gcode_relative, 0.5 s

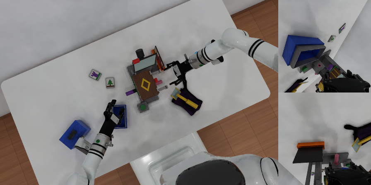R 382 -134 107, 4 61 -79, -100 6 0, 61. L 357 129 139, 61 -67 -42, 70 22 67, 57. Camera 275 76 1087, 10 -6 -99, -44 -90 1

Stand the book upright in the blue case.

T1 G91 G1 X0.0 Y0.0 Z0.0 A0.0 B0.0 C0.0 S61.8
T2 G91 G1 X-11.9 Y-29.3 Z-4.3 A3.1 B-19.4 C-7.9 S57.5
